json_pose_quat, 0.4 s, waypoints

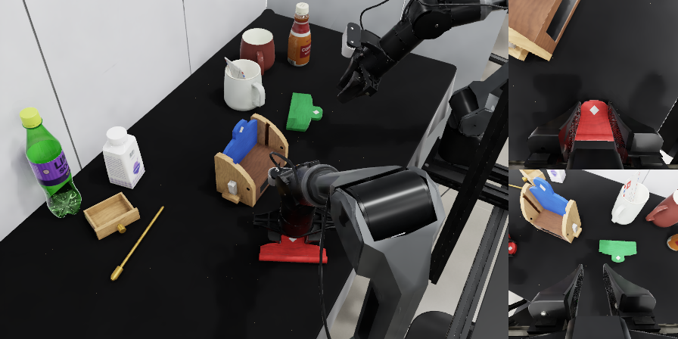R 244 -202 142, 54 22 -81, 38 -92 0, 32. L 209 96 16, 12 -25 -96, -90 -45 0, 43. Camera -2 635 787, 33 -61 -72, -88 -48 0
{"right": {"position": [0.244, -0.202, 0.142], "rotation": [0.059, -0.933, -0.187, -0.303], "gripper": 0.032}, "left": {"position": [0.209, 0.096, 0.016], "rotation": [0.076, 0.842, -0.521, 0.121], "gripper": 0.043}}

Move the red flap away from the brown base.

{"right": {"position": [0.244, -0.202, 0.143], "rotation": [0.060, -0.933, -0.185, -0.304]}, "left": {"position": [0.211, 0.093, 0.012], "rotation": [0.078, 0.845, -0.513, 0.130], "gripper": 0.000}}
